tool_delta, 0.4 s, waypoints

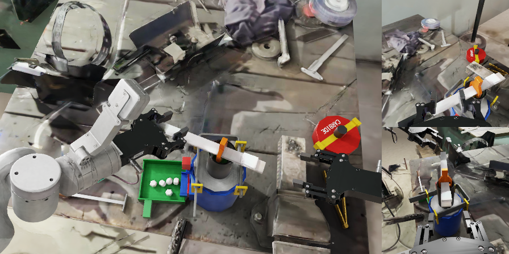R 207 583 216, -87 32 37, 39 1 92, 48. L -33 550 291, 68 42 61, 67 0 -74, 37. Camera 879, 0 89 46, 100 0 0

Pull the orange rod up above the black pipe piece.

R500500500500500500499 L497488492495500502501
